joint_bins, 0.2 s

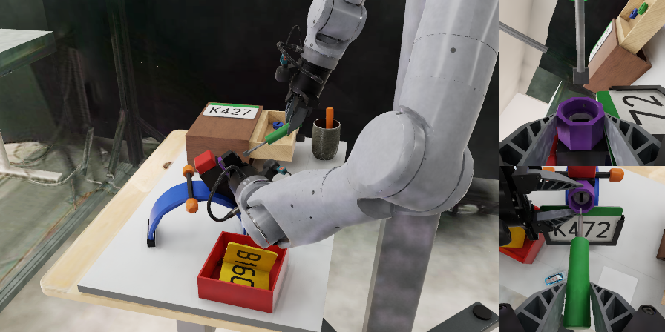R joints -32 -42 -8 -135 118 19 -75, 263 -51 254, 32 13 -94, 39 -92 0, 20. L joints 78 -54 -28 -72 38 -28 26, 383 9 176, 55 -83 -10, -44 -19 -87, 42. Camera 131 865 680, 20 -85 -49, -97 -23 0

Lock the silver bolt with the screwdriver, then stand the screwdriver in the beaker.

132 126 124 131 129 126 131 0 128 128 128 128 128 128 128 0
